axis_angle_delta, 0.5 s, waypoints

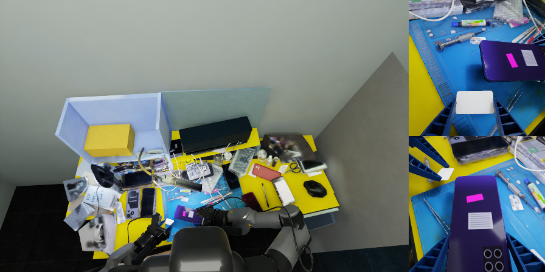R 285 -3 68, 22 74 -64, 95 -30 -2, 73. L 259 150 69, 61 -46 -65, -38 -89 27, 46. Camera 63 -42 1348, 49 -2 -87, -6 -100 -1

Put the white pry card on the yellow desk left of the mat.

right position: 2.1 0.7 -0.5; rotation: -0.04 -0.08 1.00 7.9; gripper: 5.8
left position: -0.6 2.7 -0.9; rotation: 0.56 0.07 0.82 6.2; gripper: 3.3
